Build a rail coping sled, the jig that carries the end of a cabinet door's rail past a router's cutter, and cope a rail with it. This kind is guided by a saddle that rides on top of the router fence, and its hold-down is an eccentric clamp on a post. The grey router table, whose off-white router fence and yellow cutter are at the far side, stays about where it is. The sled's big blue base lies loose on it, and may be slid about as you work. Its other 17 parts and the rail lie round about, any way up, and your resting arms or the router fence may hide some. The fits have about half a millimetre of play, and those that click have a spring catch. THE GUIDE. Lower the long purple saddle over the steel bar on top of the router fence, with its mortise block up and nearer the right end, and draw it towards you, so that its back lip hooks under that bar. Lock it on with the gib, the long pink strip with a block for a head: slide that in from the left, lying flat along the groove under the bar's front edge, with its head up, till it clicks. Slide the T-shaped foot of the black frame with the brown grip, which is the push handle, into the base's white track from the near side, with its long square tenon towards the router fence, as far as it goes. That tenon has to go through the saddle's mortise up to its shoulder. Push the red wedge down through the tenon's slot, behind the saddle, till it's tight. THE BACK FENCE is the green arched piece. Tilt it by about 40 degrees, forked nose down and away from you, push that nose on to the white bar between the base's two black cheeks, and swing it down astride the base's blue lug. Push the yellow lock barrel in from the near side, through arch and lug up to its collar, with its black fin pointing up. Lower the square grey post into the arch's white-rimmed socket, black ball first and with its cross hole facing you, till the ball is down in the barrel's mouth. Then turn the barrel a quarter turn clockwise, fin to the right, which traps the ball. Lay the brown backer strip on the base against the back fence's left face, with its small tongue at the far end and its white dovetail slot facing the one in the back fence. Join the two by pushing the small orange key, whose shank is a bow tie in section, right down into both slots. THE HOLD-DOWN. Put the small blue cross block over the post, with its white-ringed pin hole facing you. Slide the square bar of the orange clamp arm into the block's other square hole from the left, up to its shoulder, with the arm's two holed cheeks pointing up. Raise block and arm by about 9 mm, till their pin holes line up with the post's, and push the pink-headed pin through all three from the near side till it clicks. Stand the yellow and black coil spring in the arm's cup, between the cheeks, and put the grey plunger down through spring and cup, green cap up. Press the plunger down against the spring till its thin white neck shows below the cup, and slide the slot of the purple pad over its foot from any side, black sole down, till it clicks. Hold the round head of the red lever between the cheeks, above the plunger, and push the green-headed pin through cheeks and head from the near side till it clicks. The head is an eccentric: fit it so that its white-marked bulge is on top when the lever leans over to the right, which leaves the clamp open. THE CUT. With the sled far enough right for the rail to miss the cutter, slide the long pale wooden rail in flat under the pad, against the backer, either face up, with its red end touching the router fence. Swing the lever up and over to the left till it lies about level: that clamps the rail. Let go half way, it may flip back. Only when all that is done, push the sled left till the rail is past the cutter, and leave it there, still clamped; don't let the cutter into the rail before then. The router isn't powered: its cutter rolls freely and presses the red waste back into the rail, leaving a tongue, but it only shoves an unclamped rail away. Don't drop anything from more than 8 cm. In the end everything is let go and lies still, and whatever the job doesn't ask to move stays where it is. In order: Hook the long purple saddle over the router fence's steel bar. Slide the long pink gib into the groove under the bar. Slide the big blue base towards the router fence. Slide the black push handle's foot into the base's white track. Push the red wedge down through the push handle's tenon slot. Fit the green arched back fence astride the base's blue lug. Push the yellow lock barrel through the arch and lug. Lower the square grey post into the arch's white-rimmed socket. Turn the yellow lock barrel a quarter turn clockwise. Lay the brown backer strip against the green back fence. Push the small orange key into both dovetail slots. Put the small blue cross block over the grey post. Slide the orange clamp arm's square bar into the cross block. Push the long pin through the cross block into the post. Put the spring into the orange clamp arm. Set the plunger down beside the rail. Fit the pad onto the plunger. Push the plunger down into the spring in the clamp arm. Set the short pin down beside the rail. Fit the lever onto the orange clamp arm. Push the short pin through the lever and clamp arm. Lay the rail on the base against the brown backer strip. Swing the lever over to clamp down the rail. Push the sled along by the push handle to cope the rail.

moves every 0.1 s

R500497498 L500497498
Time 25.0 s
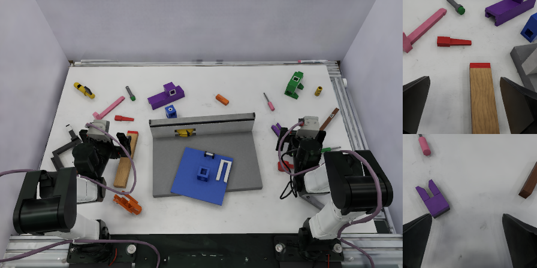C558 R583728386514530594599496487089 L427720383515520597599494486089

R499493495498500500500 L501494496498500500500
R499487491497499501500 L502489493497499501500
R498479489497499501500 L502482490497499501500
R497476486496498501500 L503479488496498501500
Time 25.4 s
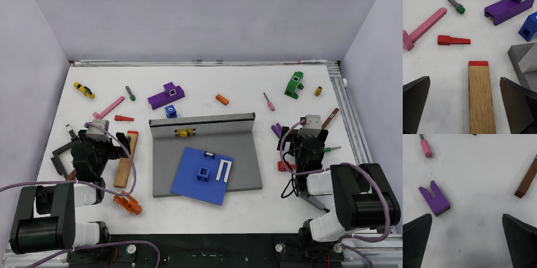C558 R583723384514530594599495487089 L428717380514521597599494487089

R496480483493498501500 L502482487494498501500
R496482481491497501500 L503483486492498502500
R496481482491497501500 L502483486490498502500
R495476484491497502500 L503483483489497502500
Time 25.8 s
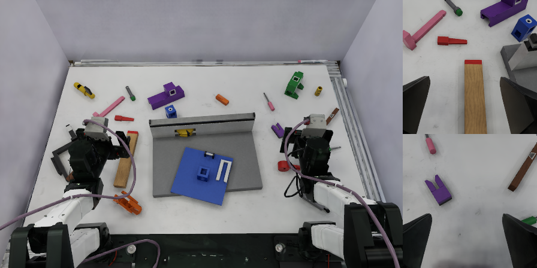C558 R582717378512535593599495489089 L429709376513525596599495488089

R495474484491497502500 L502483481488497502500
R495472481490497502500 L502483478487497502500
R495472479489497502500 L502482476486496502500
R494470476489497502500 L503480474486496502500
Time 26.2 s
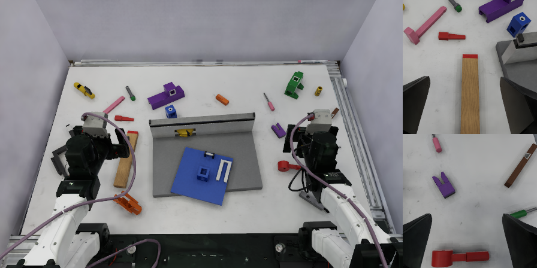C558 R581707373510541591600495491089 L431702371511533594599496490089

R494469474488497502500 L503478471486496502500
R494468471488496503500 L502476469485495502500
R494467469488496503500 L501475467484494501500
R494466469488496503500 L502474467484494501500
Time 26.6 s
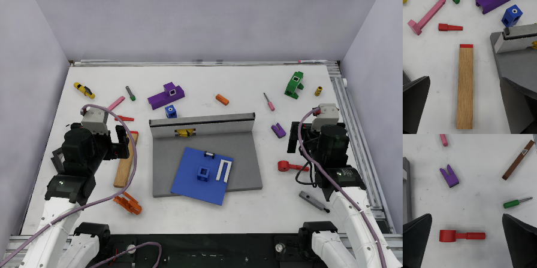C558 R580697366506548587600496495089 L434692364509542590600498491089

R494467468488497503500 L500476466484494501500
R495468469488497502500 L500478466485493502500
R495469469489497502500 L499479468485493502500
R495471470489497502500 L499480470487493502500
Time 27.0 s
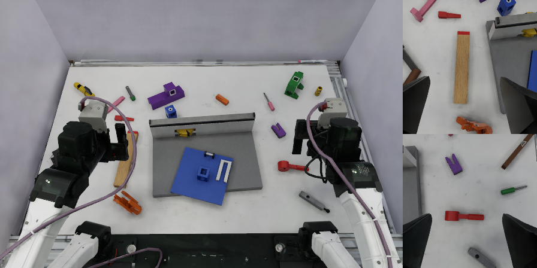C558 R579687359503556583600497498089 L436682355506551585600499493089

R495471471490497502500 L496481472487493502500
R495474474491497502500 L496485475488493502500
R496475476492497502500 L496485477489494502500
R496479479493498502500 L497486479491494501500
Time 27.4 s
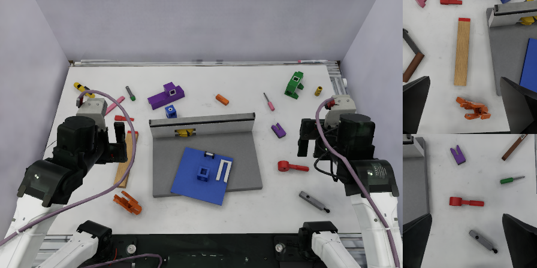C558 R578678352501561579600498500089 L437676349503560580600500496089

R496481481493498502500 L496487481492494501500
R497483484494498502500 L496489484494494501500
R497484486495498502500 L496490487495495501500
R498486489497499502500 L496492490496495501500
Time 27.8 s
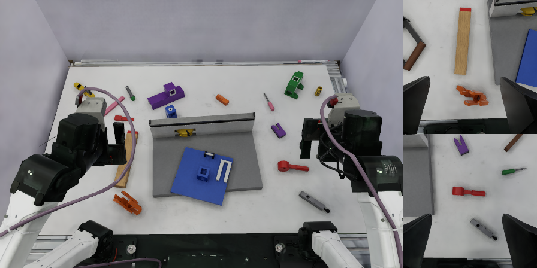C558 R577674348499566575600500502089 L437673345501565576600501498089

R499488491 L496492492497496500500
R499490494 L496494495499496500500
R499490497 L496495497500497500500
R500490499 L496495498500497500500
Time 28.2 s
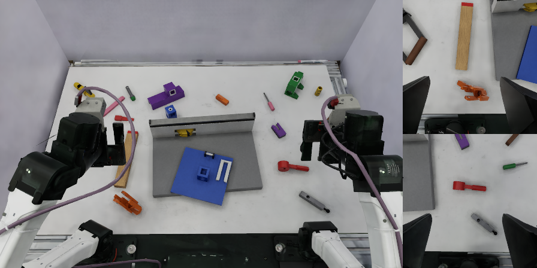C558 R577674346498568574600500502089 L437672343500567575600502499089

R500489500 L497495499
R499489501 L497494499
R499489501 L498494500
R500489501 L498494500502498499500
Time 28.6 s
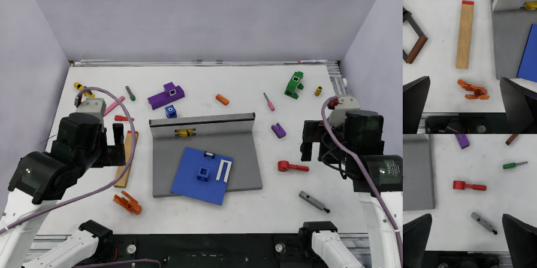C558 R577674345498568573600500502089 L437673343499567574600502499089

R500489501 L498494500502498499500
R500489501 L498494501502497499500
R500489501 L498494501502498499500
R500489501 L498494501502498499500
R500490501 L498494500
R499494501 L499494500
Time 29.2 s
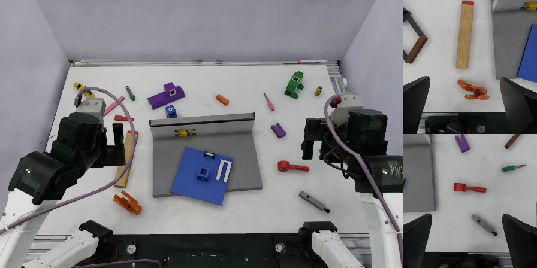C558 R577671346498566575600501502089 L437673343499567574600502499089

L499494500
L498494500
L498494500
L498494500
L499494500
L499494500
L499494500
L498494500
L498494500
L498495500
